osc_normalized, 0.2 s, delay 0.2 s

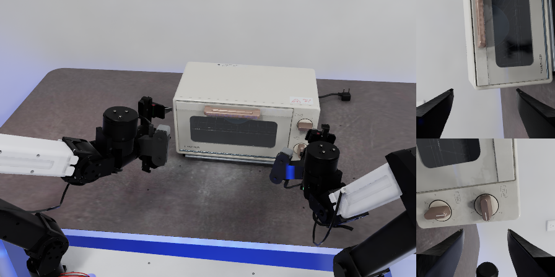R 324 -230 155, 100 -2 -7, 6 -17 98, 49. L 288 106 200, 91 -38 -19, -17 7 -98, 70. Camera -485 -78 734, 80 9 -59, 11 -99 0

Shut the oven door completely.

[0.073, 0.005, 0.003, -0.037, -0.020, -0.012, -0.13, -0.003, -0.009, 0.004, -0.004, -0.006, -0.026, -0.59]
